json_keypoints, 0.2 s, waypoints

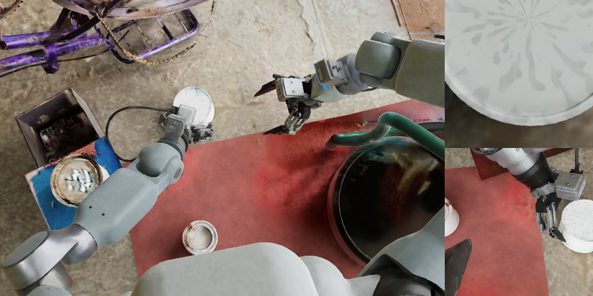R 400 -152 316, 0 72 -70, 100 0 0, 87. L 508 -6 27, 55 -30 -78, -48 -88 1, 101. Camera 90 -6 1448, 22 -4 -97, -20 -98 0
{"right": {"points": [400.2, -238.5, 399.6, 347.0, -152.4, 315.9, 453.8, -152.4, 316.1]}, "left": {"points": [442.3, 30.5, 120.3, 478.9, -59.0, 27.0, 536.8, 47.1, 26.2]}}

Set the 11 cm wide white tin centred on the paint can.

{"right": {"points": [399.9, -238.3, 399.6, 347.2, -152.1, 315.9, 453.4, -152.4, 316.1]}, "left": {"points": [451.1, 28.2, 119.3, 487.5, -61.0, 25.6, 545.6, 45.5, 25.3]}}
